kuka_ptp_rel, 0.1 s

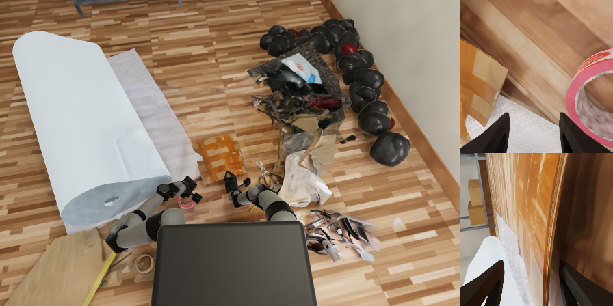R joints -44 -8 -134 -39 -134 -18 -56, 495 -12 61, 92 24 -32, -31 -9 -95, 45. L joints -8 59 -36 -109 -52 -14 -41, 403 182 103, 29 -31 -91, -66 63 -42, 40. Camera -121 2 1422, 49 -2 -87, -3 -100 1

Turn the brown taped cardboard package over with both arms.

R: PTP_REL {A1 -1.03, A2 0.19, A3 0.06, A4 -1.38, A5 0.39, A6 -0.59, A7 -1.04}
R: GRIP(0.0)
L: PTP_REL {A1 2.03, A2 0.68, A3 1.35, A4 0.06, A5 0.13, A6 -0.30, A7 6.88}
L: GRIP(51.3)
